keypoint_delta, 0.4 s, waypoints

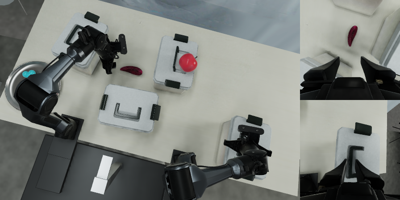R 440 806 19, 32 91 27, 93 -25 -26, 22. L -108 820 374, 16 98 10, 13 8 -99, 60. Camera 981, 7 97 23, 100 -7 0

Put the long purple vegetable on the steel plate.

R502502500506498501497500503 L596562528460502480508506489
